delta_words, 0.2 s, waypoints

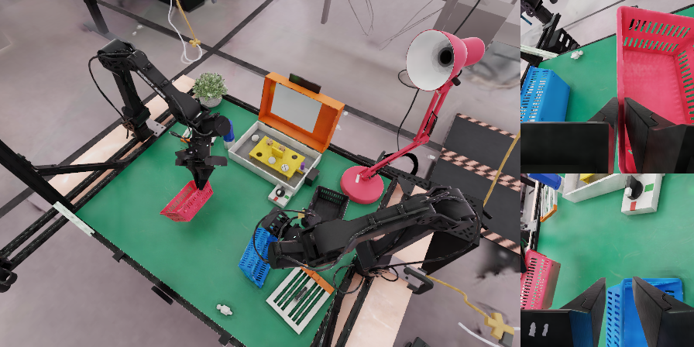R 56 772 338, -37 66 66, 69 67 -28, 22. L -180 775 471, -3 54 -84, -78 52 36, 5. Camera 914, 0 83 55, 100 0 0

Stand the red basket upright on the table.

R left 5 up 2 near 30 tipaway 1 ccw 4 tipleft 9 open 1 L right 23 down 6 near 20 tipaway 4 ccw 4 tipleft 8 close 5
